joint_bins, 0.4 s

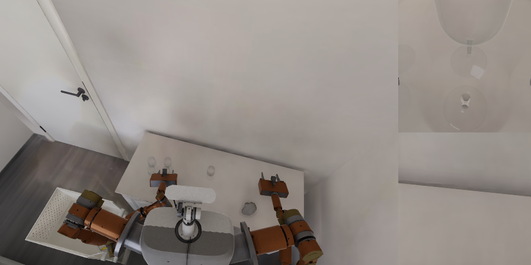R joints 88 -90 -66 -116 24 30 -6, 424 -462 130, 93 -1 -37, -3 -100 -3, 84. L joints 67 102 -45 -106 45 87 -59, 400 195 97, 76 7 -64, 9 -100 0, 77. Camera -159 -29 1416, 56 2 -83, 8 -100 3

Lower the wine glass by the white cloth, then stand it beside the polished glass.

128 128 128 128 128 128 128 255 128 128 128 128 128 128 127 150
